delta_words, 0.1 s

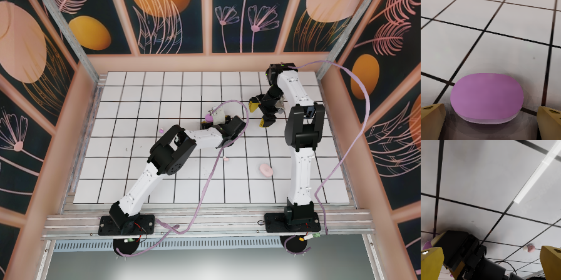R 199 860 585, -35 92 -18, 39 -3 -92, 78. L 15 936 619, -30 48 83, 94 1 33, 75. Camera 953, 0 88 48, 100 0 0

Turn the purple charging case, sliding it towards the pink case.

R left 11 down 9 away 12 tipaway 1 cw 1 close 1 L right 0 open 1
